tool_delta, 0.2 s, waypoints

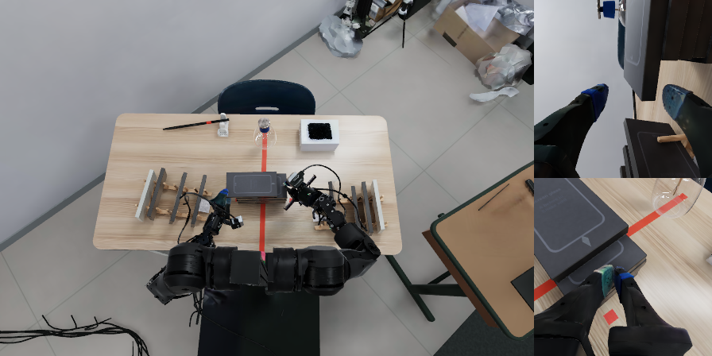R 57 1104 362, -61 56 56, 67 -1 74, 0. L -159 1096 320, 31 17 94, 2 98 -18, 56. Camera 1210, -1 94 33, 100 1 0

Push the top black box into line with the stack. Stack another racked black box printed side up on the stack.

R520503456499499500500 L470486489491498492501
